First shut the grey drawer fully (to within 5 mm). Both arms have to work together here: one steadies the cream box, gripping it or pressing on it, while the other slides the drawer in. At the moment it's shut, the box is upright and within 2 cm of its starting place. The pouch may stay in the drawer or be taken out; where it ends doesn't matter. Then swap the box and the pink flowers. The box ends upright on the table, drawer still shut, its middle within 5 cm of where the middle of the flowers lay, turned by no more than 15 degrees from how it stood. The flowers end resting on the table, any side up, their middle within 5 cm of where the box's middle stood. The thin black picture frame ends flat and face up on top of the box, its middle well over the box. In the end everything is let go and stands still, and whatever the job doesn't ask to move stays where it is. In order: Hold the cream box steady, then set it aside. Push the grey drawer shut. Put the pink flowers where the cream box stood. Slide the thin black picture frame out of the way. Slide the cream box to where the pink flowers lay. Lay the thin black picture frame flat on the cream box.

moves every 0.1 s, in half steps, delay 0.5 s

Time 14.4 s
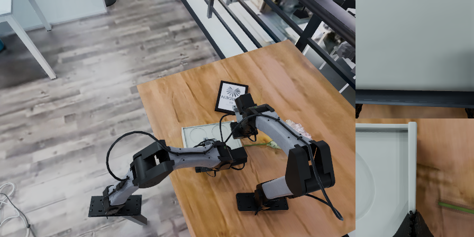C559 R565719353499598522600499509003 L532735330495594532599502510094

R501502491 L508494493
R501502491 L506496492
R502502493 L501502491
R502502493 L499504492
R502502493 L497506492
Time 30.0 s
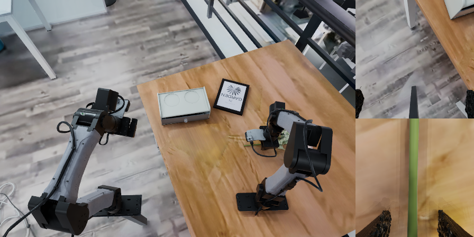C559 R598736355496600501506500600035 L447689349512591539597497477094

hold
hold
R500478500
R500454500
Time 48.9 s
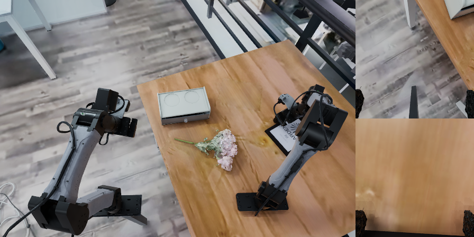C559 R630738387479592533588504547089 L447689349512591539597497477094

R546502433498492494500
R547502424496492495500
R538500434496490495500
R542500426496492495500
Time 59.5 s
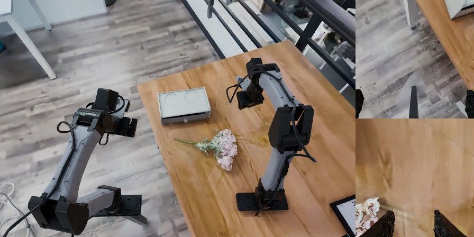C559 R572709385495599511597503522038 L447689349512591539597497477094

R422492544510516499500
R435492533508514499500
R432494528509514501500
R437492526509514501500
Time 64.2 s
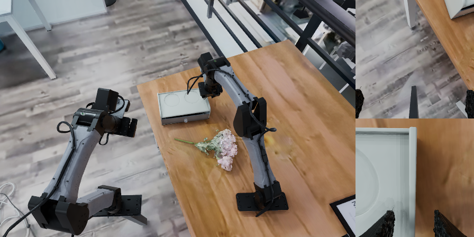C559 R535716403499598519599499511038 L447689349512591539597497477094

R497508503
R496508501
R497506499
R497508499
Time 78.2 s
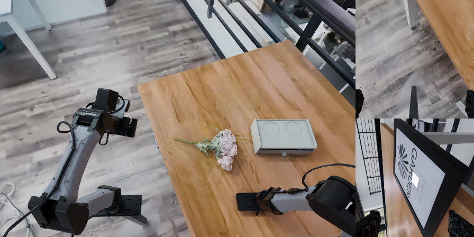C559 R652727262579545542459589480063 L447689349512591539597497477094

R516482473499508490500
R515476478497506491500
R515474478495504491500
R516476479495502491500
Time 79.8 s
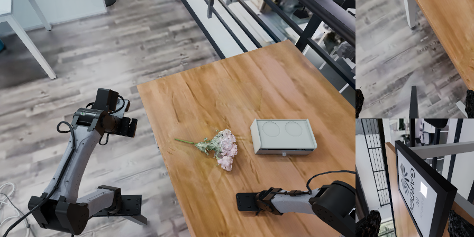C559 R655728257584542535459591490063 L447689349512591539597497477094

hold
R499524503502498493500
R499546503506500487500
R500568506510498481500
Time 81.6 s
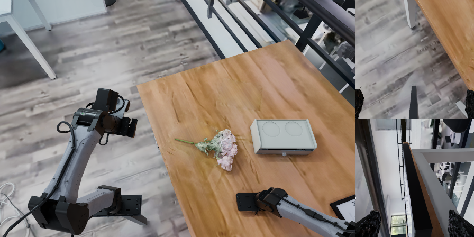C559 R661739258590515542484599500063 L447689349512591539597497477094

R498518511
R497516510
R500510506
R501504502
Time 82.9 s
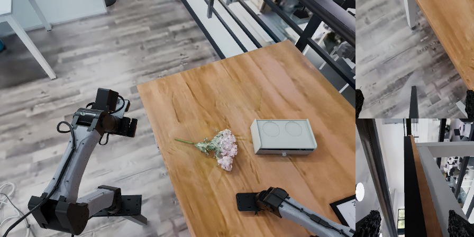C559 R663740260588510546487599502063 L447689349512591539597497477094

R500504500503500501485
R498504501503500503485
R500482500
R501462497
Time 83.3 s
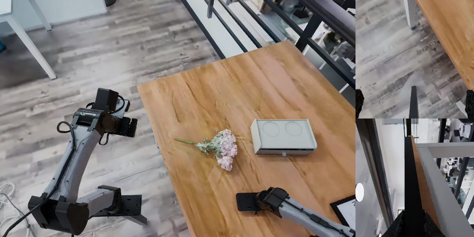C559 R663740260589510545488599501015 L447689349512591539597497477094

R502438495
R506426492
R509416501503496501490
R511412513503492501490
R516412552503482503490
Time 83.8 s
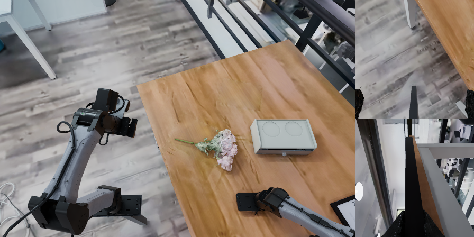C559 R663739260589510545489599500015 L447689349512591539597497477094

R519414584502472506490
R513426597503468508490
R505440594503468509490
R499454581506472511490
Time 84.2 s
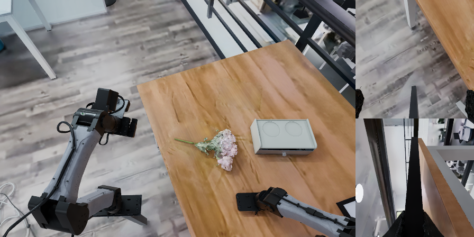C559 R664727260589510544489599499014 L447689349512591539597497477094

R494456580506470511490
R494450580503470508490
R494440580501468504490
R490434580501468502490
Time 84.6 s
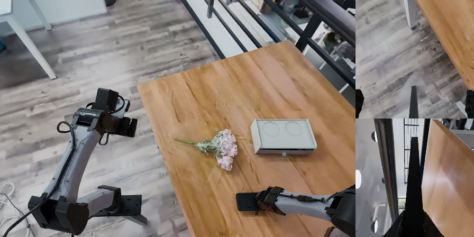C559 R667715273582512557489599494014 L447689349512591539597497477094

R484434580501468502490
R478436582503468501490
R472436582503468501490
R466436584503468503490
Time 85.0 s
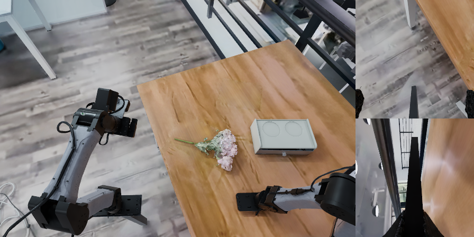C559 R666712285572517567484598493014 L447689349512591539597497477094

R465434580504468501490
R458432580504466501490
R452432581504466501490
R449432577506468500490
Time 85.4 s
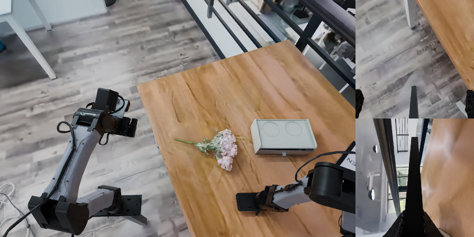C559 R663707297561520576484598488014 L447689349512591539597497477094

R441434578506466500490
R436436576507466502490
R437438573507466502490
R430440571509466501490
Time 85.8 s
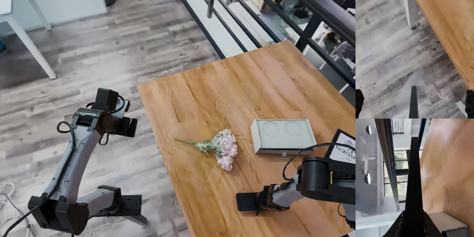C559 R659703309549523584483597483014 L447689349512591539597497477094

R425442571510466503490
R425442569510466503490
R422446568510464503490
R421450564510462503490
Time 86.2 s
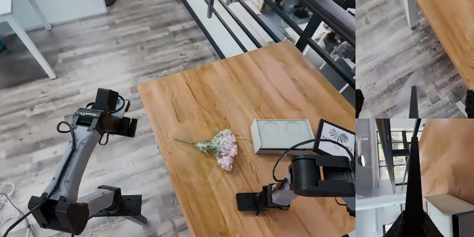C559 R652700318537526589485596478014 L447689349512591539597497477094

R423452559510464503490
R422464555510464505490
R421476553511464507490
R431478546511468507490
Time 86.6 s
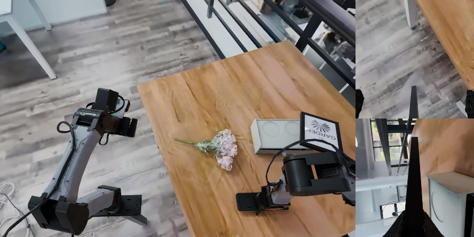C559 R642699329521528594487596474014 L447689349512591539597497477094

R448494527512478509490
R465510510512486511490
R475506502513492512490
R480508497513494512490
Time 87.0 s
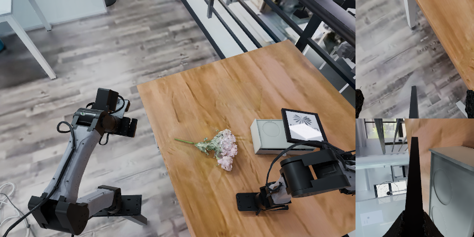C559 R630700338501531595493595469014 L447689349512591539597497477094

R483502495514496510490
R485502493515498512490
R483496493515500514490
R483498493512500511490
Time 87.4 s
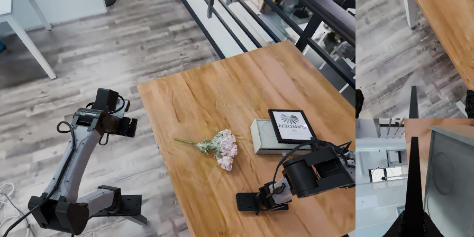C559 R626705341492533594497594467014 L447689349512591539597497477094

R485500495510500509490
R489502493507500508490
R489504493507500508490
R490506491505500507490
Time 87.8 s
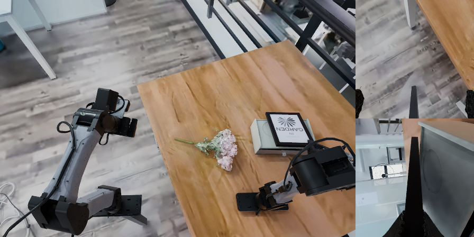C559 R625708340490531595497595469014 L447689349512591539597497477094

R490510491503500508490
R488508491500500506490
R489504493498500507490
R489502493498502505490
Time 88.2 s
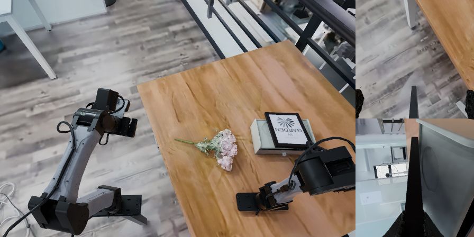C559 R625710340490528596495596472014 L447689349512591539597497477094

R489502493496502508490
R489502493496502508490
R492502494496500506490
R492502494496500506490
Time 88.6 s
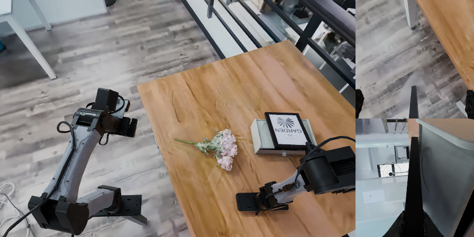C559 R625711339489525596496597475014 L447689349512591539597497477094

R492500494496500506490
R494500496496500506490
R495500498498500505490
R497500499498500505490
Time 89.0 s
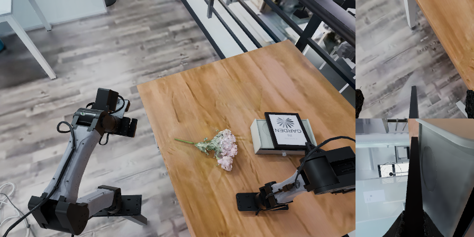C559 R624711339489524596495597475014 L447689349512591539597497477094

R498500501498502505490
R500500500498502505490
hold
hold
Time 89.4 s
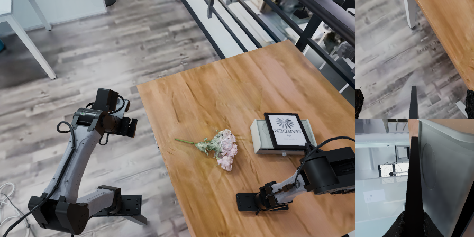C559 R624711339489524596495597475014 L447689349512591539597497477094

hold
hold
hold
hold
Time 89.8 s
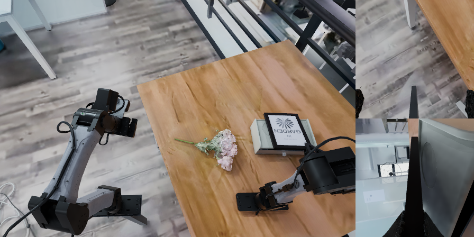C559 R623711339489524596495597475014 L447689349512591539597497477094

hold
hold
hold
R499510498499500498514
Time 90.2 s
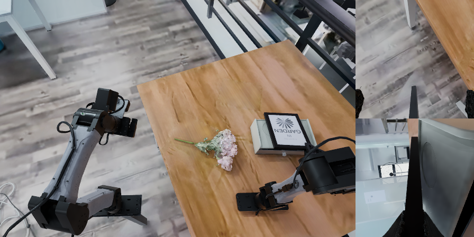C559 R623711339489525596493596475014 L447689349512591539597497477094

R499518496499498498505
R500522494502498499506
R505510496511498496500
R507502495515500495500
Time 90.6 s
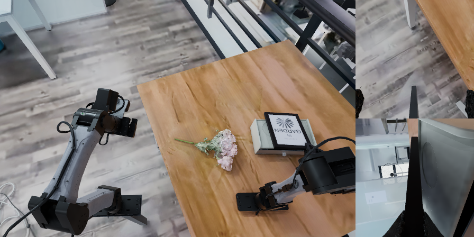C559 R623711339489525596493596475014 L447689349512591539597497477094

R507500495514500493500
R504502494515500495500
R504506492513500495500
R503508490514500497504
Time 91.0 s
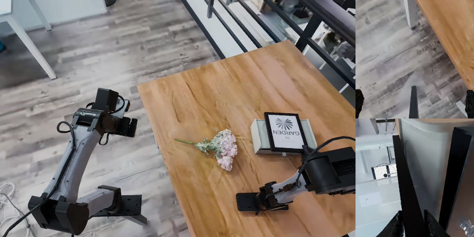C559 R622716337488532594490594467021 L447689349512591539597497477094

R502510489510500499500
R502500495512500498500
R506492498510500492500
R506492500508500493500
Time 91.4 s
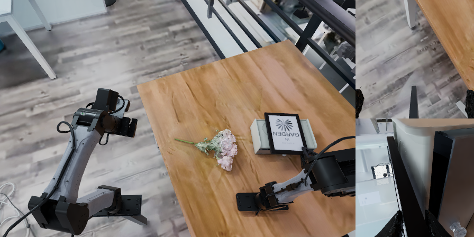C559 R623720336489530595493595469022 L447689349512591539597497477094

R506494500508500493500
R506492500508500493536
R506494500508500493536
R507488502511500494519
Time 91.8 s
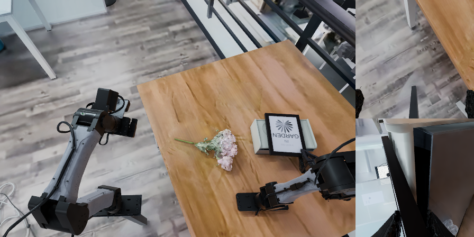C559 R622722335488528595490595470026 L447689349512591539597497477094

R510484503511500494500
R510482505511502494500
R510482505509502497500
R523486500508502499500
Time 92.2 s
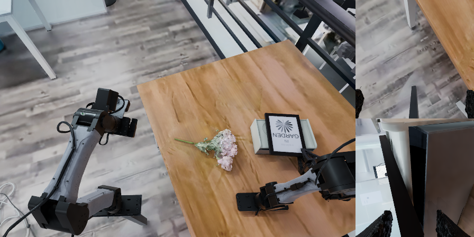C559 R622723334488530595491595469061 L447689349512591539597497477094

R540490494506502498500
R555494489
R553498488
R550498486
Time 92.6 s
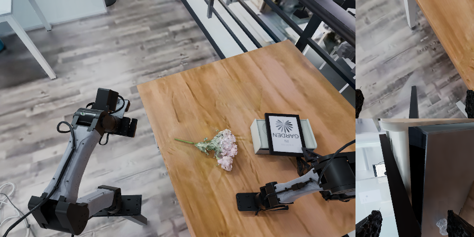C559 R622722334488528595492595471061 L447689349512591539597497477094

R547500488
R526500491498498507500
R520502491498498507500
R516504492496498508500
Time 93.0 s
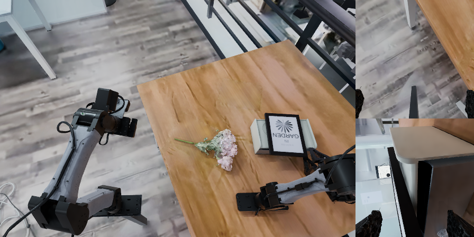C559 R630721333490526596495596473061 L447689349512591539597497477094

R520506491496498508500
R516506492496498508500
R511508494496496508500
R506508494496496508500
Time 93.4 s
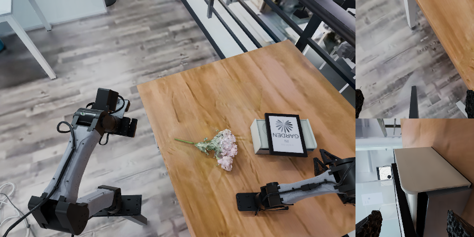C559 R639721332491525596496597475061 L447689349512591539597497477094

R506510494496496506500
R506510494494496506500
R506510494494496506500
R502510495494496506500
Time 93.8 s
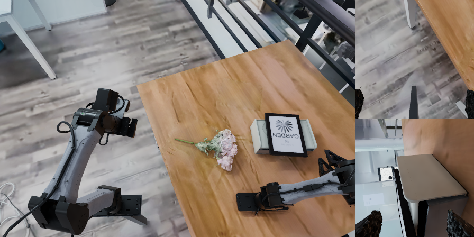C559 R644720331491524597495597476061 L447689349512591539597497477094

R496512495494496508500
R492512496494496508500
R490512497494496506500
R490512497494496506500
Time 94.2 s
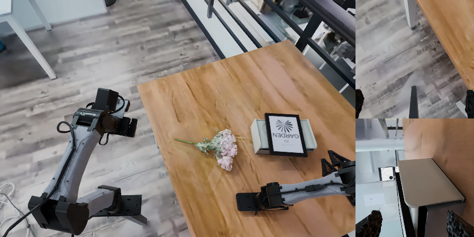C559 R647720330491523597496597476061 L447689349512591539597497477094

R490512497494496506500
R490512497494496506500
R492510496494498506500
R495508498495498504500
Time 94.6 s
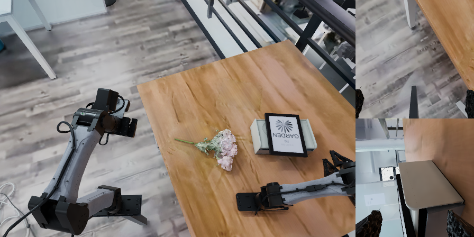C559 R648720330491523597495597477061 L447689349512591539597497477094

R497506499
hold
hold
hold
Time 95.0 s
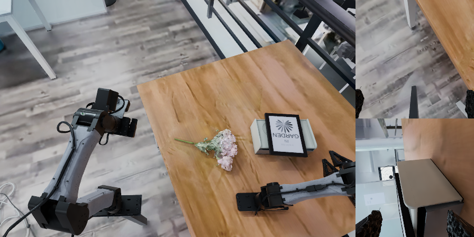C559 R647721330490524596494597475061 L447689349512591539597497477094

hold
hold
hold
hold
